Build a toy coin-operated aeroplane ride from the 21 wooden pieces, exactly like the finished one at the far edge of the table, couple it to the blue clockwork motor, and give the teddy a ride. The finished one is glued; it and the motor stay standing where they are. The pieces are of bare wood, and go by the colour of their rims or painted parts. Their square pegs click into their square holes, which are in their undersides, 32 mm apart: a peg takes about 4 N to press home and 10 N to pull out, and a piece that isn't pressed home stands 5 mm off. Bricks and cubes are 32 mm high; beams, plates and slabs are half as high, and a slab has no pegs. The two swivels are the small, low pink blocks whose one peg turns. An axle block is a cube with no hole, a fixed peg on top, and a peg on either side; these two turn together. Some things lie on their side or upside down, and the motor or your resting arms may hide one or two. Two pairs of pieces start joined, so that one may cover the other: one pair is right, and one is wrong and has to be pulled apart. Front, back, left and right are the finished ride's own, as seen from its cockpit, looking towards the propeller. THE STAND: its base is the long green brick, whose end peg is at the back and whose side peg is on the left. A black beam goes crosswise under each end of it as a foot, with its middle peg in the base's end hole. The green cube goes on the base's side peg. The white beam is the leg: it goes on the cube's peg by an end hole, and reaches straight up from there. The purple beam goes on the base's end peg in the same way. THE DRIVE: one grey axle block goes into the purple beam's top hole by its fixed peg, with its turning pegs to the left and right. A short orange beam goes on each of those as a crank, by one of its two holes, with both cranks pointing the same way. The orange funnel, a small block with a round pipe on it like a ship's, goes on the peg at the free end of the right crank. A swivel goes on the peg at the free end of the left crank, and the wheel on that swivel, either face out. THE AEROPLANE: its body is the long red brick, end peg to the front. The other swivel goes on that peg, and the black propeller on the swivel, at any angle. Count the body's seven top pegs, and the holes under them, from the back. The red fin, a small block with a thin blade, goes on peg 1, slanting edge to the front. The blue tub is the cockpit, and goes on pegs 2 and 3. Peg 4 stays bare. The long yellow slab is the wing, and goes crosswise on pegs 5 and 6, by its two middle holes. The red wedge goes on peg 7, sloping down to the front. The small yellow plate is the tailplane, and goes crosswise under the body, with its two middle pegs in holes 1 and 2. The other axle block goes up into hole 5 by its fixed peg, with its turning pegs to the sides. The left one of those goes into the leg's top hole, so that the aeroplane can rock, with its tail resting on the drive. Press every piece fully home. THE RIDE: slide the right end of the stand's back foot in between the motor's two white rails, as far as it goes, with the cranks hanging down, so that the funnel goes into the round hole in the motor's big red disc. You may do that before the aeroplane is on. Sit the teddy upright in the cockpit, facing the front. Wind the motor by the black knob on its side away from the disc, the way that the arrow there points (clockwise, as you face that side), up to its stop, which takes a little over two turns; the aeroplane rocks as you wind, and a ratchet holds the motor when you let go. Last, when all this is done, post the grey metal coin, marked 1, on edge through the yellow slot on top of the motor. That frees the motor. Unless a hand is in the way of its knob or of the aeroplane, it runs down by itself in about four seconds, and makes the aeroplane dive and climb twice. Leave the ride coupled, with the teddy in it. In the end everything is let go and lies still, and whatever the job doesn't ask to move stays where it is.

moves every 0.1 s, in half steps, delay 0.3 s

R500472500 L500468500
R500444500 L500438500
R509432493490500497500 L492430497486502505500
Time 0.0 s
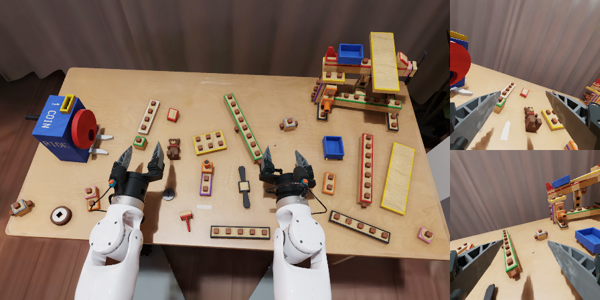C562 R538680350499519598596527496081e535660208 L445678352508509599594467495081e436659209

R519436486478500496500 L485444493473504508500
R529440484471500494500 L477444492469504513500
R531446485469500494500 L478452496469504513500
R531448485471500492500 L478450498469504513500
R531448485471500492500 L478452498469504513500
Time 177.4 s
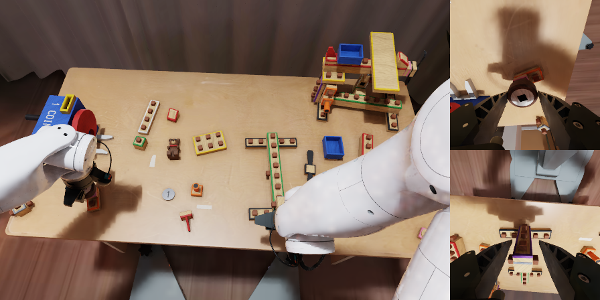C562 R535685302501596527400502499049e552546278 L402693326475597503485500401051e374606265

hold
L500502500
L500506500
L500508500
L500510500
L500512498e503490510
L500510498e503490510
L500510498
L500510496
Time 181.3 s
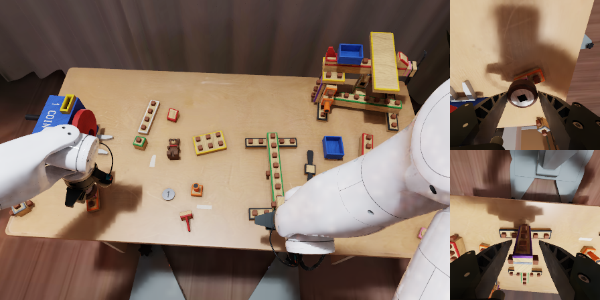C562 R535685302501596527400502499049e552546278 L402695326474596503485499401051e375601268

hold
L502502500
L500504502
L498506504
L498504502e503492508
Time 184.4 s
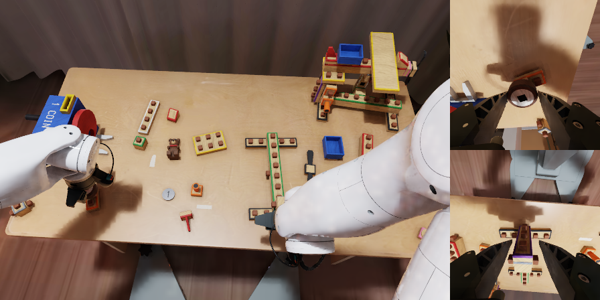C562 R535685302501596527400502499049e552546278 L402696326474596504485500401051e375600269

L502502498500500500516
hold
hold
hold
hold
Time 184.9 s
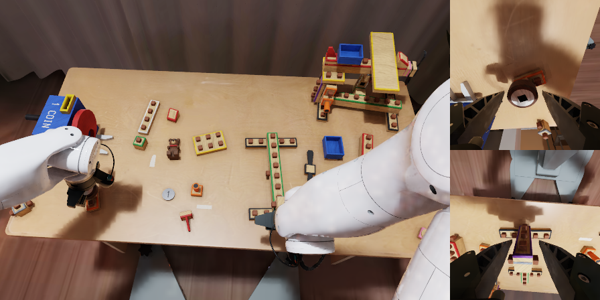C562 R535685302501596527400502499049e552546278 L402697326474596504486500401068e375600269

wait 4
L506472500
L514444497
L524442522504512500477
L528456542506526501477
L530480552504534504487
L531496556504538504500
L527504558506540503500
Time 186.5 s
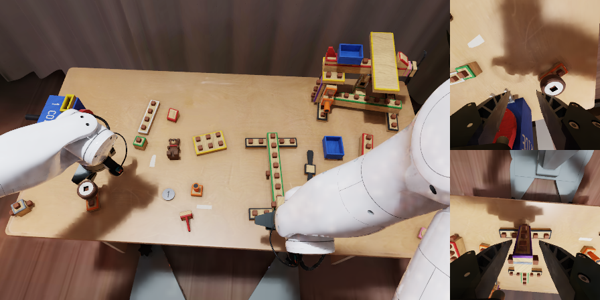C562 R535685302501596527400502499049e552546278 L413689342475595520447504415046e380598275

L527506556504538504500
L527504558506538503500
L523504558506536505500
L525504556506538505500
L525504558506538503500
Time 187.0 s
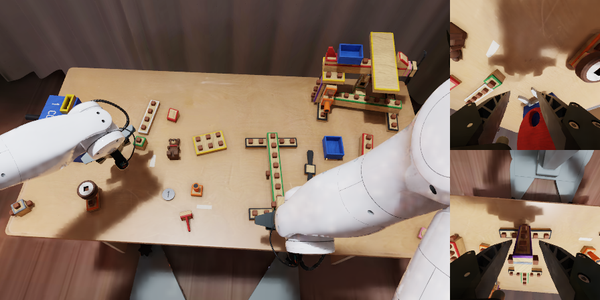C562 R535685302501596527400502499049e552546278 L420690356482593532421505439046e385597281

L525504556504536504500
L523504558506538505500
L525502558506538505500
L523504556504536506500
L523502554506534503500e528512518
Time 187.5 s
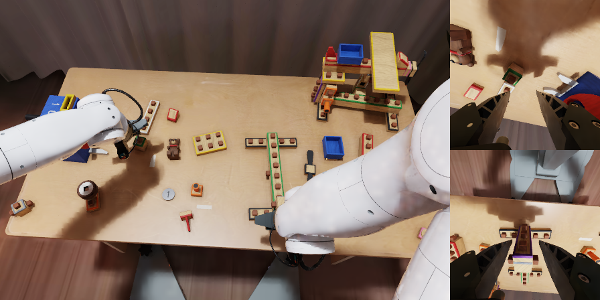C562 R535685302501596527400502499049e552546278 L427692371492590542404505471046e390598286

L511500535504522504500e517512509
L510506525502516502500
L516504529502520502500
L512504527502518504500
L508504521502514504500
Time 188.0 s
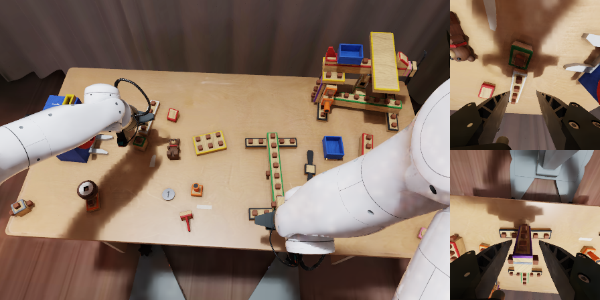C562 R535685302501596527400502499049e552546278 L432693383502588548400502500046e396600290

L503502514500508502500
L501502510500508500500
L503502512500508502500
L503502514500508502500
L509502513502510502500
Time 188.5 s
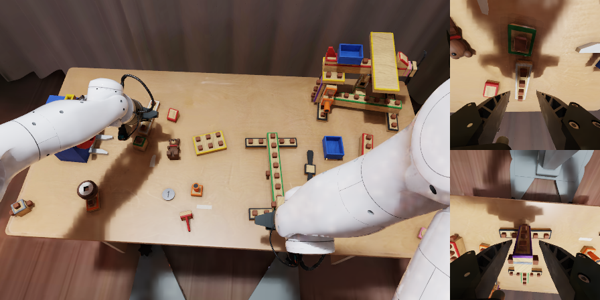C562 R535685302501596527400502499049e552546278 L436694388507587549401501513046e400601293

L503502514502510502500
L503502508500506502500
L498502504
hold
hold
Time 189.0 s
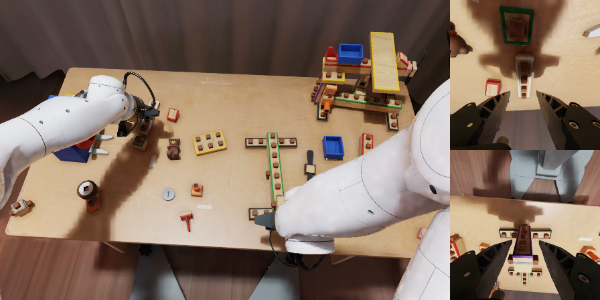C562 R535685302501596527400502499049e552546278 L437694391511586549402500521046e403601294

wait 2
L501516510
L501530518
L503534516
L501528514
L501520512
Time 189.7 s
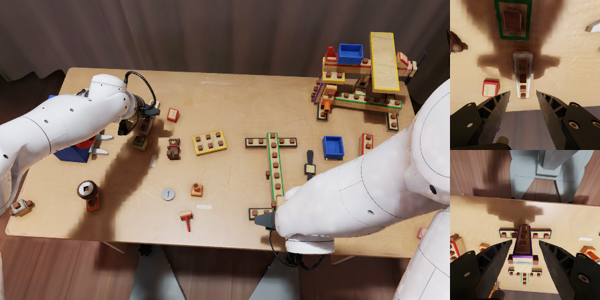C562 R535685302501596527400502499049e552546278 L437697394511587549402500521046e406603295

L501516510
L501514508502502498500
L500512506
L499512506
L503510508
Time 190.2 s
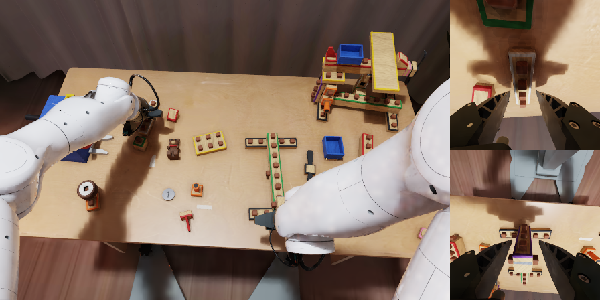C562 R535685302501596527400502499049e552546278 L438702396511586549402500522046e413608297

L503512508
L500508504500498500460
L500504502500498502460
L500500500500500500468
L502500500500500500469
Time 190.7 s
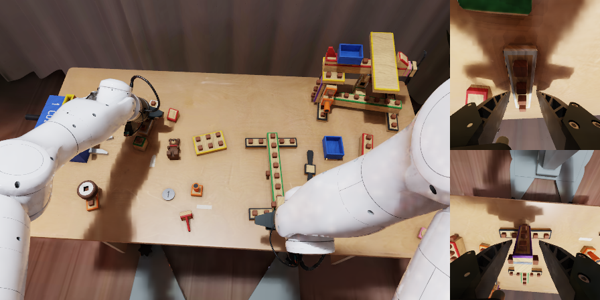C562 R535685302501596527400502499049e552546278 L438705398511586549402500522032e416610297

L500500500500500500469
L498500500500500500469
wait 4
L500476500
L500454498
L504438482
L509436459
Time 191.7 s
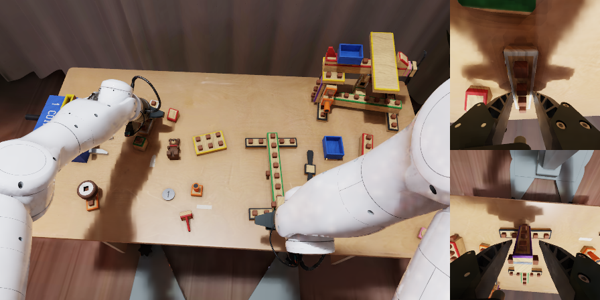C562 R535685302501596527400502499049e552546278 L438705397511587549402500522031e415609297

L513446445500504498490
L515450443
L514458447
L513464445
L513470439502504498490
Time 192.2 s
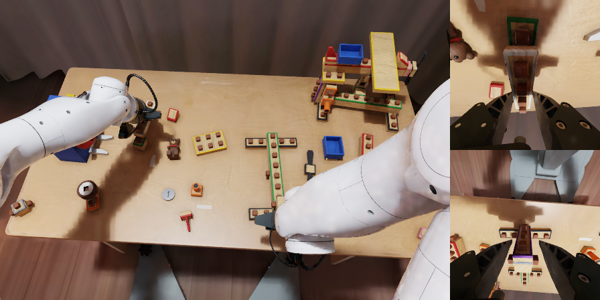C562 R535685302501596527400502499049e552546278 L439693388510587548403499523031e401600293

L513474441
L509484443
L510492445
L508496451500502500490
L507494461e478506478
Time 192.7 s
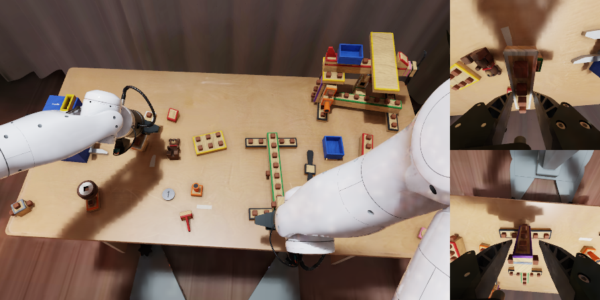C562 R535685302501596527400502499049e552546278 L442686371512587548403500524031e389595285

L504494480e485508485
L504500482
L504500480
L504498482
L503498484500502500490
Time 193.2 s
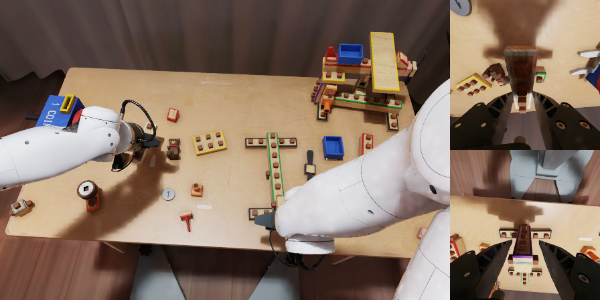C562 R535685302501596527400502499049e552546278 L443686363512587548403500525031e384595281

L503500486
L501500486
L503498486
L501498490
L502500496
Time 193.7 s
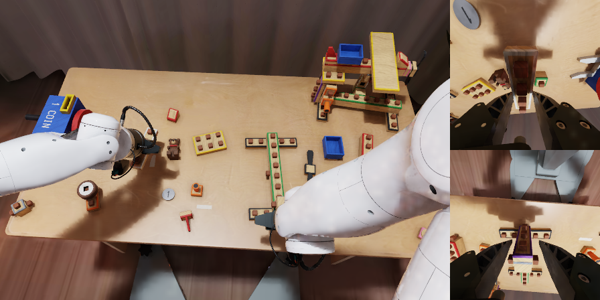C562 R535685302501596527400502499049e552546278 L444686358513587548404500526031e383595279

hold
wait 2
L482506505
L467514511
L457518512
L463516511502500502490
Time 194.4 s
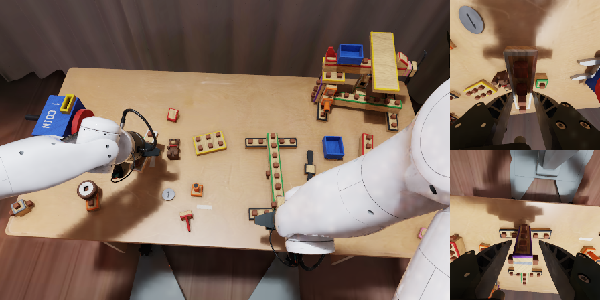C562 R535685302501596527400502499049e552546278 L444686357513587548404500527031e382595278

L475512508
L480510506
L480508506
L478508506
L482508503500498502490
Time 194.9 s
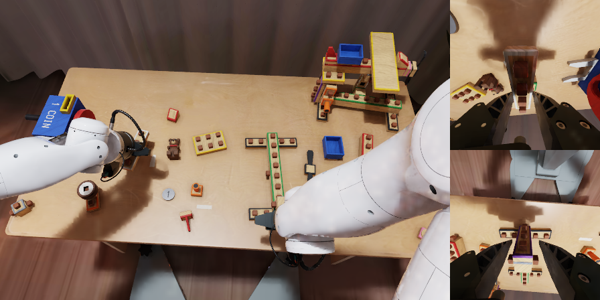C562 R535685302501596527400502499049e552546278 L436689360513586549404499527031e380596276

L488506503
L492508503
L494512504
L496514502
L500508500
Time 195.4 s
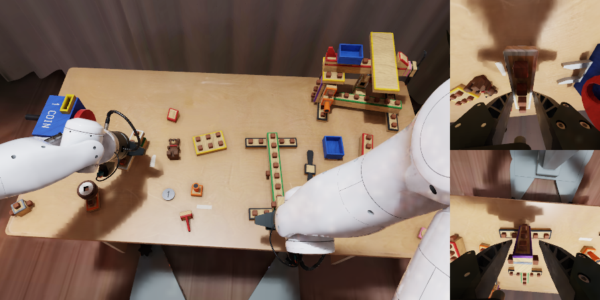C562 R535685302501596527400502499049e552546278 L432691361511586549403498526031e380596276

hold
hold
hold
hold
L504502502
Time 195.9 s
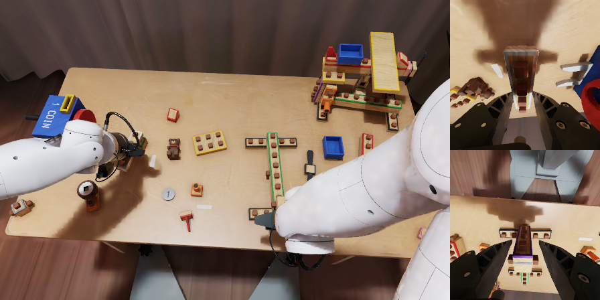C562 R535685302501596527400502499049e552546278 L431693361511586549403498526031e380597276

L504504502
L502504500
hold
L500506500
L500508500
L500510500
L500512498
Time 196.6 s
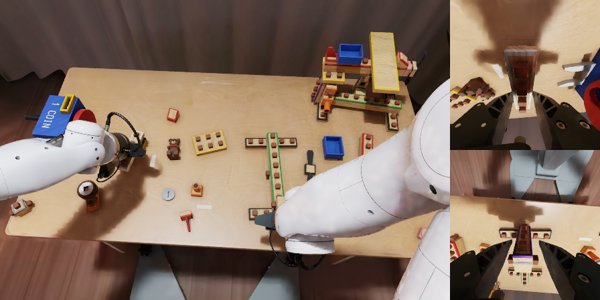C562 R535685302501596527400502499049e552546278 L432694361511586549403498526031e380597277

L498510496
L498510494
L497510492
L497510492
L497510492
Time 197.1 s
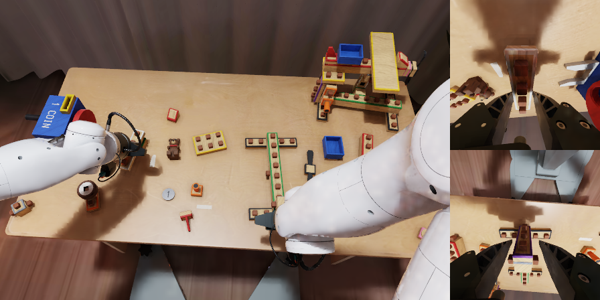C562 R535685302501596527400502499049e552546278 L432694362512586550403498526031e381597277

L497508492
L497510492
L497510492
L497508492
L497508492
L497510492
L497510492
L497508492
L497504492
L497498492
L497494492492500503490
L498492496490500505490
L498492502
L500494504
L498496504
L498496502
L500496502
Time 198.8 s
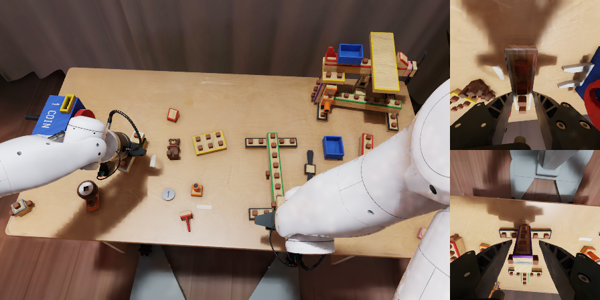C562 R535685302501596527400502499049e552546278 L432694361510588546404497526031e381597278

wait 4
L500502500
L498504502
L498508502
L500510500
L500514498
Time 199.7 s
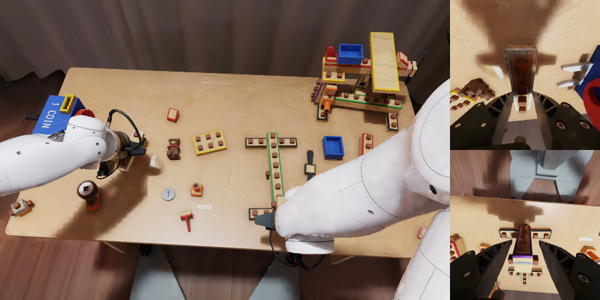C562 R535685302501596527400502499049e552546278 L431693361510588546404497526031e381597278

L500514498
L500512496
L499510492
L497510492
L497510492
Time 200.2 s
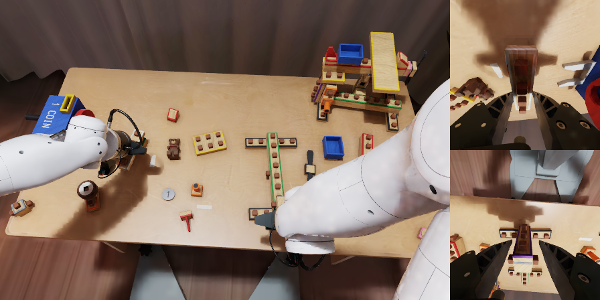C562 R535685302501596527400502499049e552546278 L432694362510588547403497526031e382597278

L497510492
L497510492
L497510492
L497510492
L497510492
L497510492
L497510492
L497510492
L497510492
L497502492
L497494492
L496496494
L494500499
L496500500
L496500498
L498502498
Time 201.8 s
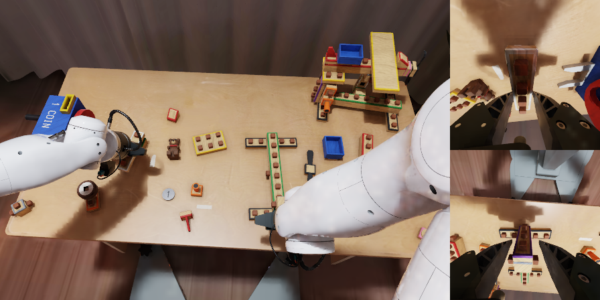C562 R535685302501596527400502499049e552546278 L432694361510588546404497526031e381597278

L500502498
L502500500
L502502502
L502502504
L502502504
hold
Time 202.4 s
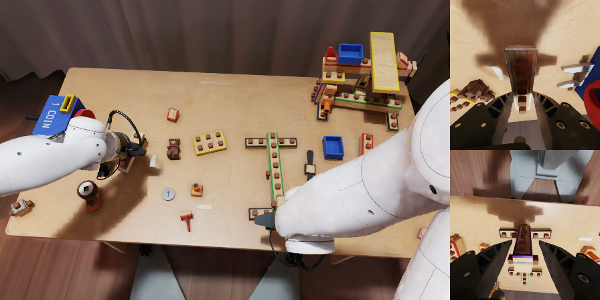C562 R535685302501596527400502499049e552546278 L432694361510588546404497526031e381597278

L500502504
L498502504
L496502502
L496502500
L494502500
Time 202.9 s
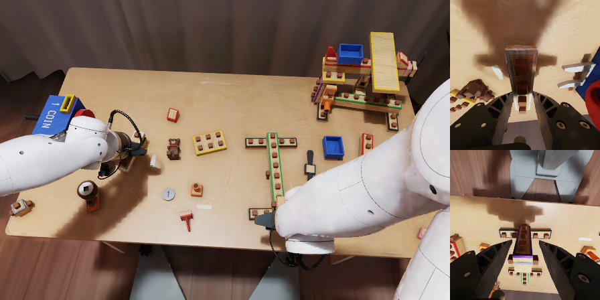C562 R535685302501596527400502499049e552546278 L432695361510588546404497526031e382597278

L494502499
L494502497
L498502494
L500502494
L500504500
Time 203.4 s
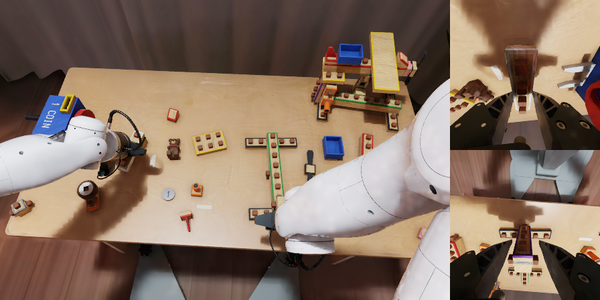C562 R535685302501596527400502499049e552546278 L431695361510588546404497526031e382597278

L500506504
L500504504
hold
hold
hold
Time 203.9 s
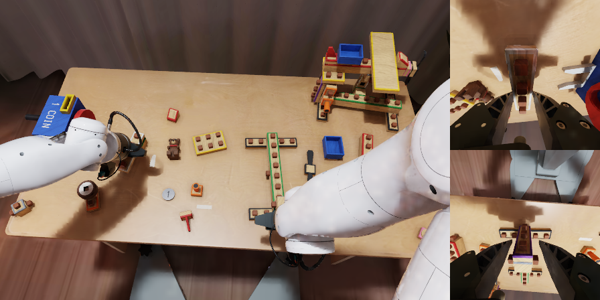C562 R535685302501596527400502499049e552546278 L431695361510588546404497526031e382597278

L500504502498500496490
L500508500498500494490
L500510498
L498512498
L498514498
L500514498
L500512496
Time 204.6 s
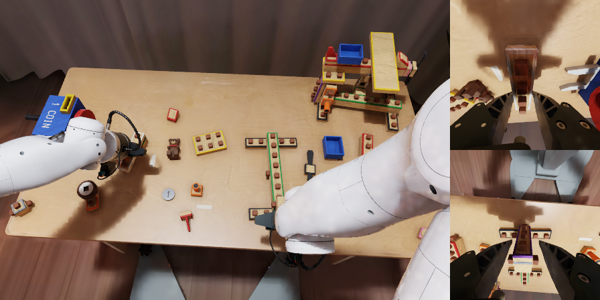C562 R535685302501596527400502499049e552546278 L432696361512588546403500526031e382598278

L498512494
L497512492
L497512492
L497506492
L497502492
L497494492
L497488492
L498490498
L498492502
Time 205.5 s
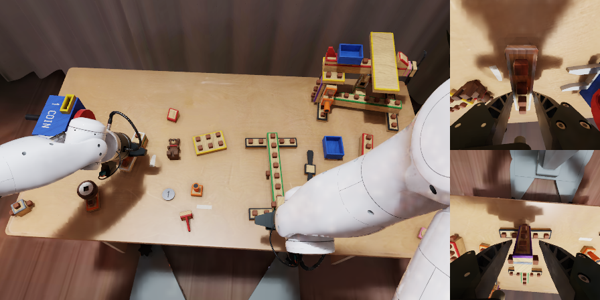C562 R535685302501596527400502499049e552546278 L432697361512588545404500526031e382598279

L498496502
L498496502
L498496502
L498496502
L498498502
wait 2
